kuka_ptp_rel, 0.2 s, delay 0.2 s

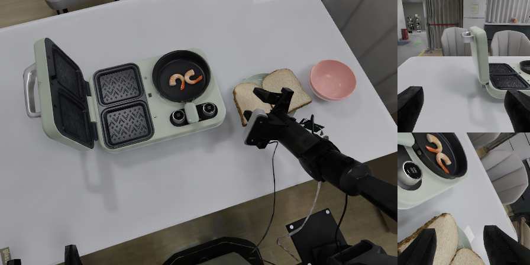R joints 9 87 -33 -15 -25 -44, 395 -220 135, 87 21 -45, 49 -46 74, 47. L joints -1 -2 3 6 5 -6, 184 284 193, 100 -5 -4, -5 -100 -2, 83. Camera 139 1 760, 33 -10 -94, -28 -96 0

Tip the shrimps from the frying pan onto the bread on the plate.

R: PTP_REL {A1 3.13, A2 1.02, A3 -1.30, A4 0.46, A5 0.59, A6 -4.42}
R: GRIP(47.6)
